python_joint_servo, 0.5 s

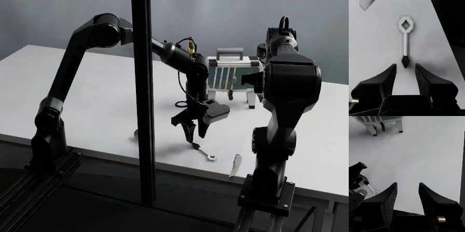R joints 15 47 -34 0 54 0, 187 -270 183, 47 6 -88, 13 -99 0, 44. L joints -64 119 -83 7 57 54, 168 -70 41, -2 2 -100, -79 62 3, 37. Camera -943 -322 740, 84 24 -49, 27 -96 0
right.servo_j([0.264, 0.822, -0.592, -0.008, 0.942, 0.007])
right.gripper.move(0.044)
left.servo_j([-1.114, 2.071, -1.440, 0.127, 0.997, 0.951])
left.gripper.move(0.037)

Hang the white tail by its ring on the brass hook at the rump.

right.gripper.move(0.043)
left.servo_j([-1.122, 2.103, -1.404, 0.140, 0.921, 0.934])
left.gripper.move(0.038)
